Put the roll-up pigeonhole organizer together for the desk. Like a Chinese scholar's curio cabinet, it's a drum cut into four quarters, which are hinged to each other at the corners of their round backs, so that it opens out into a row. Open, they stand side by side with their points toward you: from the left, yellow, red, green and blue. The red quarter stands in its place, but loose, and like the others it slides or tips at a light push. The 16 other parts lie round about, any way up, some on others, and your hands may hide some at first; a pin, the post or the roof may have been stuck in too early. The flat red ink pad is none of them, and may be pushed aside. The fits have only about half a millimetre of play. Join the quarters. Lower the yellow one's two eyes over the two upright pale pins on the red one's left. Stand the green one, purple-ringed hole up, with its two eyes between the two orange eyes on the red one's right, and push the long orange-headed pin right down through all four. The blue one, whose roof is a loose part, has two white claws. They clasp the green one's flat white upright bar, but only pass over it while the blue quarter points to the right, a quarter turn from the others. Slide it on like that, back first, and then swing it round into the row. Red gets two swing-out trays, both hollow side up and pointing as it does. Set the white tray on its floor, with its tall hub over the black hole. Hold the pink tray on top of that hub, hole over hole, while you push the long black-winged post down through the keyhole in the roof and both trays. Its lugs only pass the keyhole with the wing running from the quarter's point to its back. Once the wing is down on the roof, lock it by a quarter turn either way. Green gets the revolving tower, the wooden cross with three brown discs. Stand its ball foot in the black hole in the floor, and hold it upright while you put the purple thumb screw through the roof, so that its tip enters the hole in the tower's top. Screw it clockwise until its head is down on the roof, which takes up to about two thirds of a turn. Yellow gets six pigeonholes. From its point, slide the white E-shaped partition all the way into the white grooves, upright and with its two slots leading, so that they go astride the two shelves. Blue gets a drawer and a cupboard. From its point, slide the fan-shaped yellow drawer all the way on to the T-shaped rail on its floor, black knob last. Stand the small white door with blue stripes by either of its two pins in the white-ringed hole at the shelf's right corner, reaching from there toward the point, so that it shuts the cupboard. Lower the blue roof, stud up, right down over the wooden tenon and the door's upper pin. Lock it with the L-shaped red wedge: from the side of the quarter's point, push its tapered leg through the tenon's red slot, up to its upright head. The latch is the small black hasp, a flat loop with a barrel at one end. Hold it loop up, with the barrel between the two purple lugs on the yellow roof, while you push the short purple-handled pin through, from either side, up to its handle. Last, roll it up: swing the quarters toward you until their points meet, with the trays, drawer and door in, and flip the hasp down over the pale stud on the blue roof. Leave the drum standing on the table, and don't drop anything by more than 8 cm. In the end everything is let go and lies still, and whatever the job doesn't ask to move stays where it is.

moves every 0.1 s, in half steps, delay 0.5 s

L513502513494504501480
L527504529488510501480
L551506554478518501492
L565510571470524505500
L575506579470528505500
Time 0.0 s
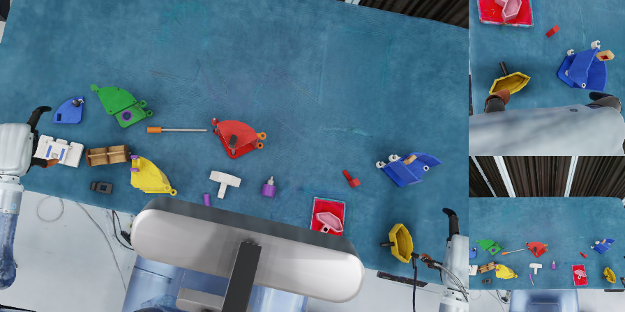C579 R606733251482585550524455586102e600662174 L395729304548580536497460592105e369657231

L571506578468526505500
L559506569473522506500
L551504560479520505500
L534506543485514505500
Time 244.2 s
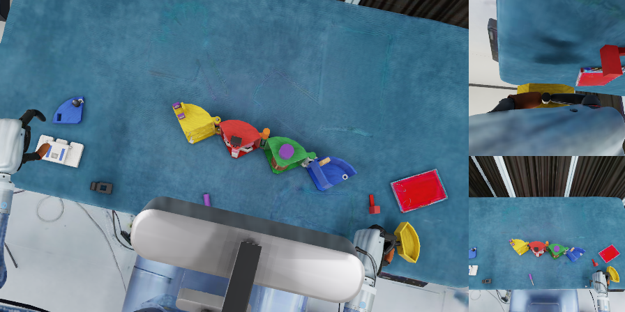C579 R590756246581557512484501599010e581695161 L395720304548580536497460592047e371649236

R418524529500440498494
R419528531502438498494
R417530531503436495494
R417530533503436495494
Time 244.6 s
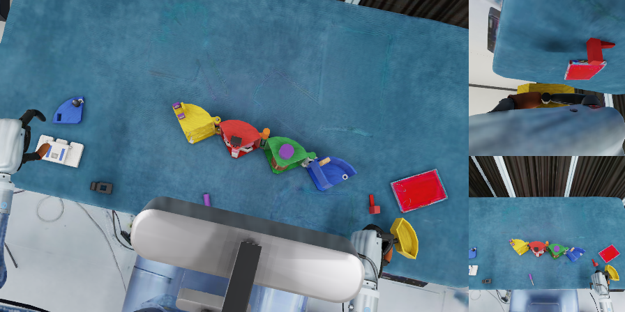C579 R585752248578558524470501595010e586689161 L395720304548580536497460592047e371649236

R421530530502442500494
R422526528502446500494
R433522523504454499494
R441518520502462500494
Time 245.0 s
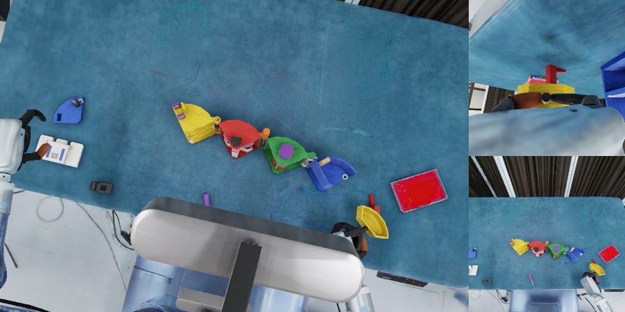C579 R567758255559558557430502571010e592687175 L395720304548580536497460592047e371649236

R456514512502472502494
R465510510502478502494
R478506503500488500494
R488500501
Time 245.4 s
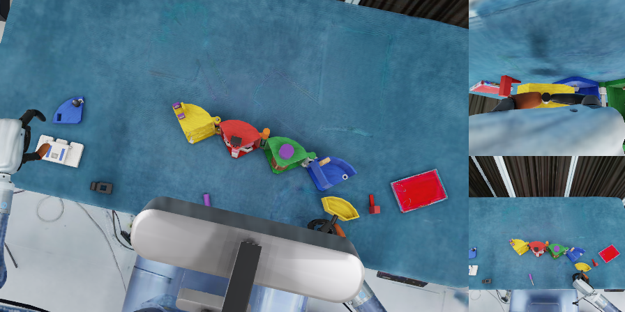C579 R555764260537557573410502544010e593689188 L395720304548580536497460592047e371649236

R495500497
hold
hold
hold
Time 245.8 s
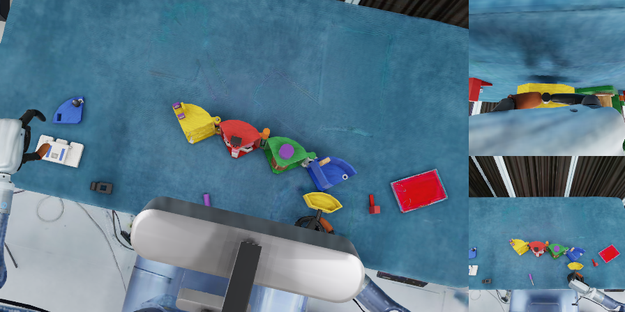C579 R548766262524556579404502528010e590692196 L395720304548580536497460592047e371649236

hold
R501502504
R504502509
R501502512
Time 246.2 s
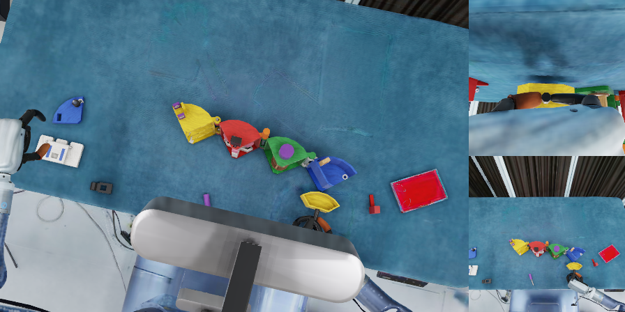C579 R547766262523557579404502526010e590692197 L395720304548580536497460592047e371649236

R499500513500502502494
R499500515
R501502512
R501502512
R501500514
R501498512
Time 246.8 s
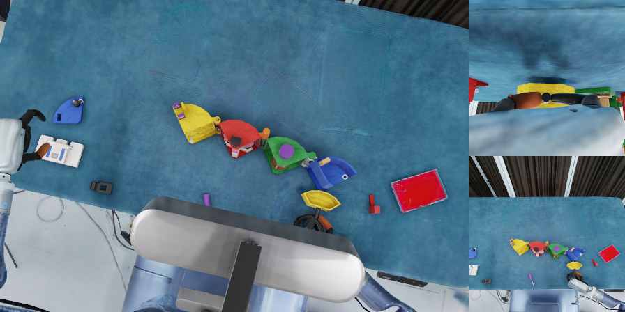C579 R548767264523557579404502526010e589692198 L395720304548580536497460592047e371649236

R501500512
R501502512
R500500510
R500500510
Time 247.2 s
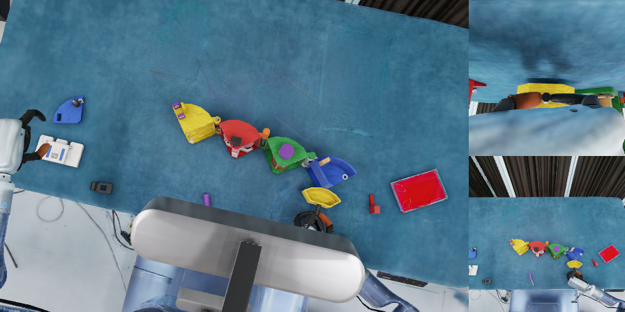C579 R548768266523557579404502527010e589693199 L395720304548580536497460592047e371649236

R501502512
R500502510
R499502504
hold
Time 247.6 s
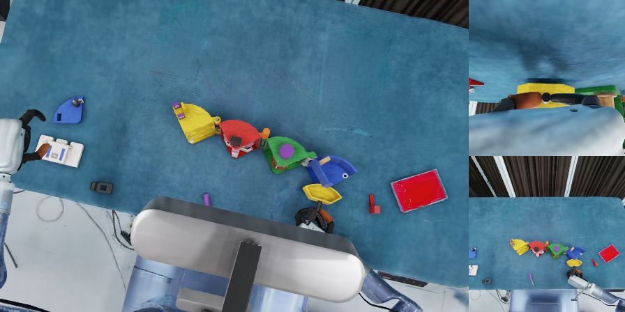C579 R549768268523557579404502527010e588693200 L395720304548580536497460592047e371649236

hold
hold
R499500506
R502500510
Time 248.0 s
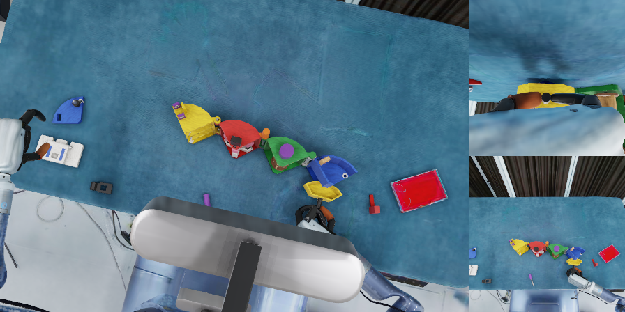C579 R549768269523557579404502527010e588693201 L395720304548580536497460592047e371649236

R503500512
R503500512
R503500512
R503500514
R503500514
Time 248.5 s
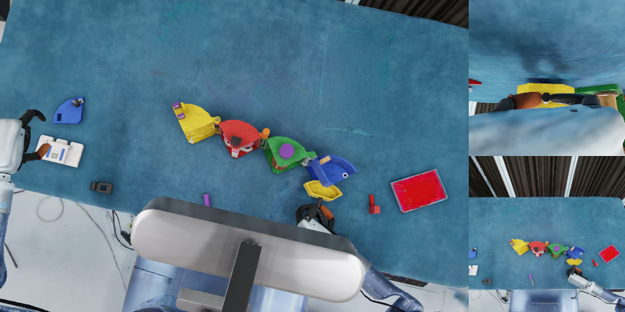C579 R549768270523557579404502527010e587693201 L395720304548580536497460592047e371649236

R503500514
R502500508
hold
hold
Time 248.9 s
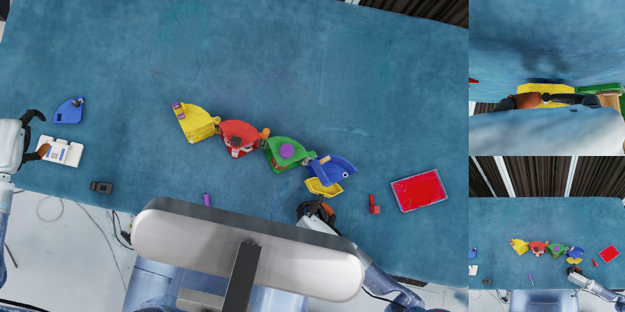C579 R550768272523557579404502527010e587694203 L395720304548580536497460592047e371649236

hold
R501500506502498498494
R502498510
R503498512
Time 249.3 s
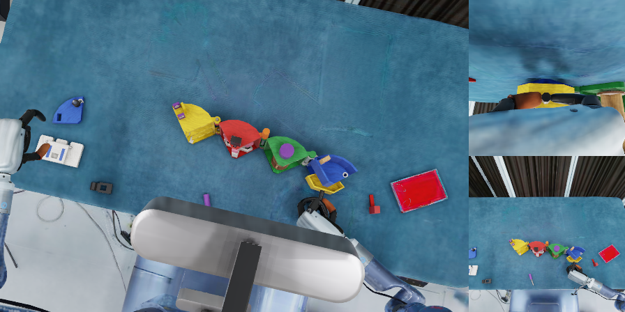C579 R551768274523557579404502527010e586694204 L395720304548580536497460592047e371649236

R503498512
R503498514
R502498510
R502498510
R503498512
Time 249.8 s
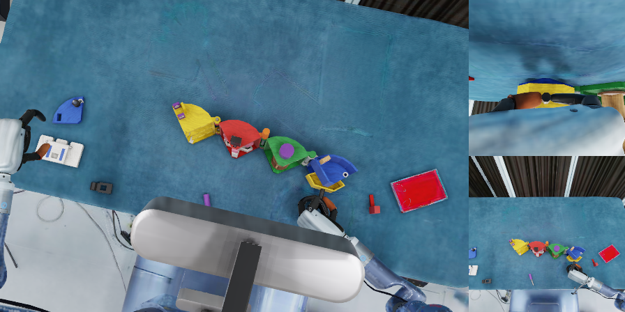C579 R551768276523556579404503526010e586694205 L395720304548580536497460592047e371649236

R500498510
R500498510
R503498512
R502498508
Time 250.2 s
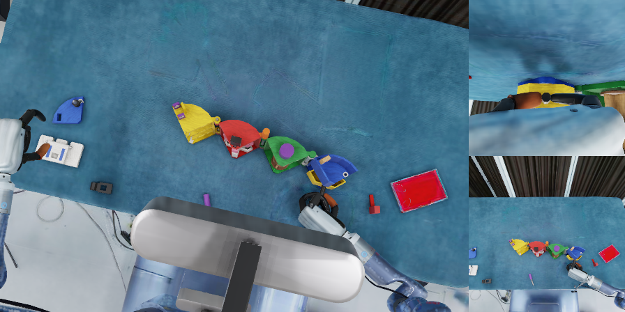C579 R552768277523556579404503526010e585694206 L395720304548580536497460592047e371649236

R502498508
R503498512
R503498512
R499498506
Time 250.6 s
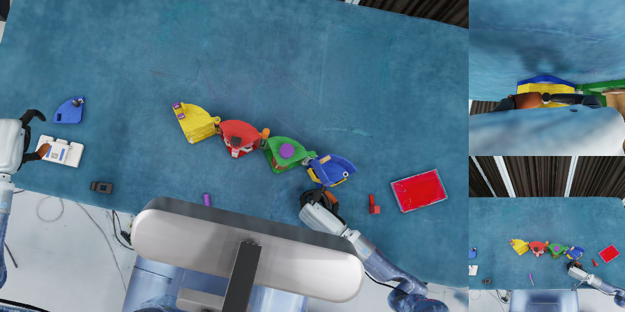C579 R552768280523556579404503526010e584695207 L395720304548580536497460592047e371649236

hold
hold
hold
R500498500500500500524
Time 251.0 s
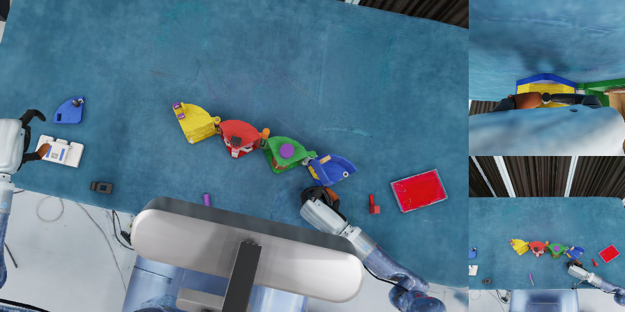C579 R553768281523556579404503526010e583696207 L395720304548580536497460592047e371649236

R500498500500500500524
R500498500500500500515
R502500502500500500505
hold
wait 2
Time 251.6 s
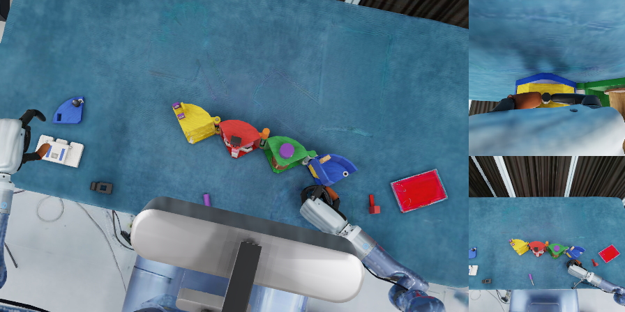C579 R552767282523557579404502526021e583696208 L395720304548580536497460592047e371649236

hold
hold
hold
hold
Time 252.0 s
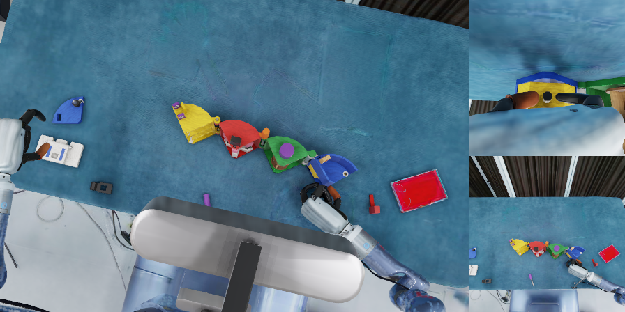C579 R553767282523556579404503526022e583695208 L395720304548580536497460592047e371649236

R498486490 L494516499495502507523
R496470484 L486532501491504516523
R506462480498502502500 L471560500486506530514
R512460479498506502500 L463580500482506539505
R518464481497508507500 L457596500477508544500
R525470484496510511500 L457600501478508546500
R533472484498516517500 L457596501478508546500
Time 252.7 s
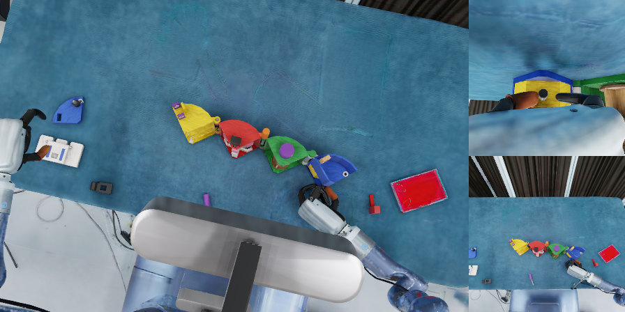C579 R551764280522556580403502525022e586692207 L394723304544584534501462593063e371650237

R539474481497520521500 L465592500479508542500
R556468477493528532500 L469576501483506535500
R570460472491534541500 L475566499486506528500
R577456468492538545500 L482548500488504519500
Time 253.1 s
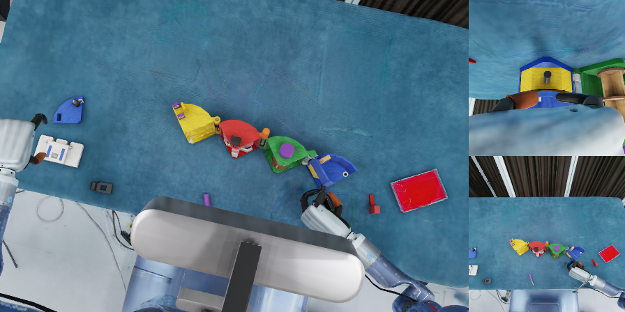C579 R552758277522558578404498528022e591686204 L386738305520596522513476596064e373652240

R577456468493540549500 L487536499491502514500
R577456468493542549500 L494518499495502507500
R577456468490542547500 L500508500
R576458466490542547500
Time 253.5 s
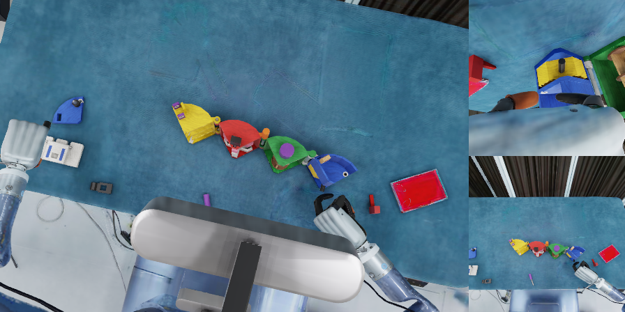C579 R560752272521566572412481543022e594684198 L379755305492599508523494597064e376658245

R579458468490542547500
R578458466491540549500
R580456465490540547500
R576460466489540543500
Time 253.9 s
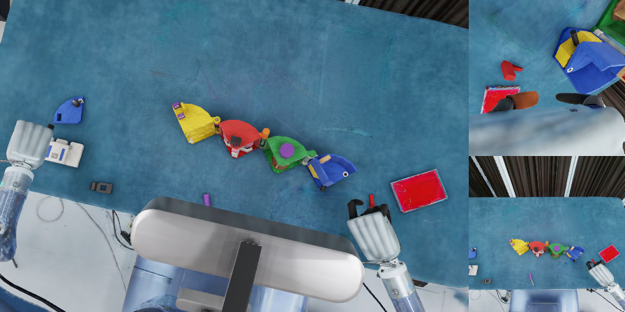C579 R574743266513577562438457566022e597681187 L376760305484599503524500597064e378661247

R575462467489538543500
R565466471490530537500
R558470475492526528500
R541480481494518520500
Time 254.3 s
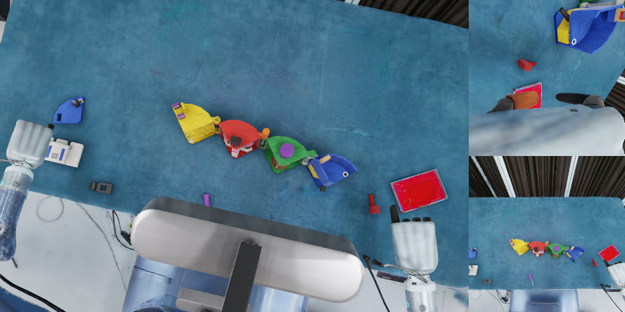C579 R590733259497584554482447583022e599670177 L376760305484599503525501597064e378661247

R533486484495514513500
R519492492497508507500
R509496496
R503500497
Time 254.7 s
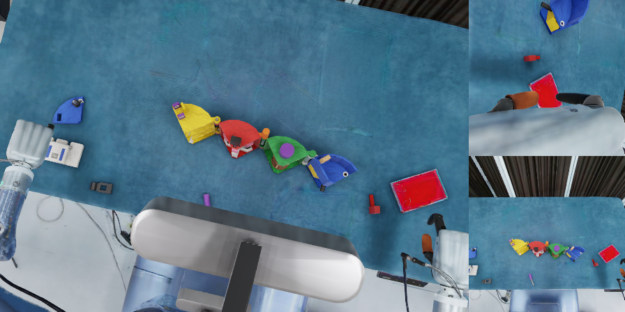C579 R600727254485585551513451586022e600660173 L376760305484599503525501597064e378661247

R503500497
R503500497
hold
hold
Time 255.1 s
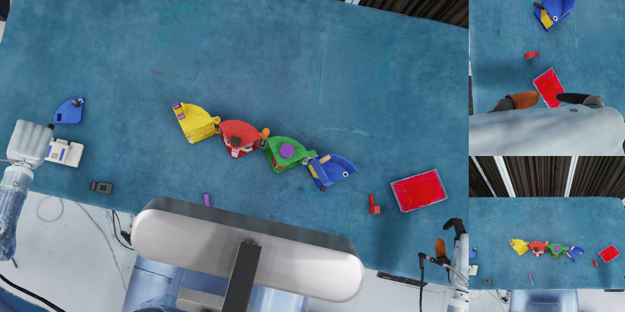C579 R605724252482585550523454586022e600654172 L376761305484599503525501597064e378662247

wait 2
L500506500
L500512500
L500512498
L498512498
L498514498
L498514498
L498514498
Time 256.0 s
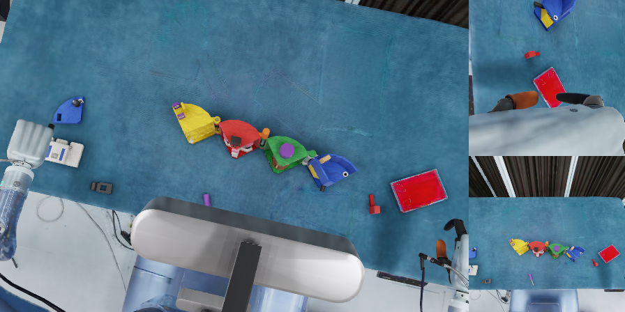C579 R606724251482585550524455586023e600654171 L377761305484599504525500597064e378662247

L498512498
L498512498
L498512498
L498514498
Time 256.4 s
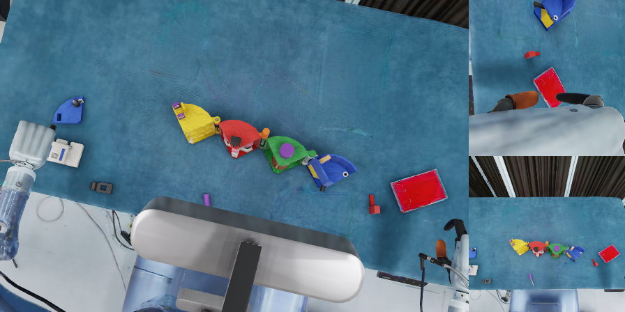C579 R606724251482585550524455586023e600654171 L376764305484599504525501597064e378665247

L500514498
L500514498
L498512498
L498512498
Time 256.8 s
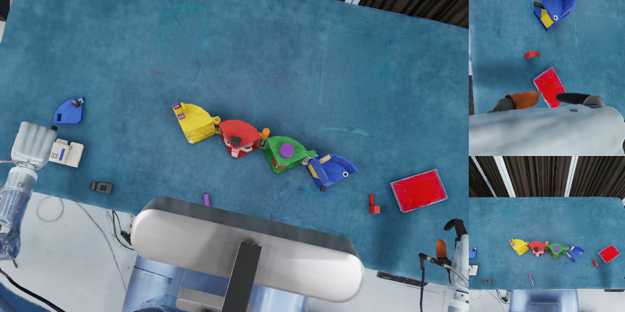C579 R606724251482585550524455586023e600654171 L376766305484599504525501597065e379667247

L498512498
L498514498
L498510498
L498504498
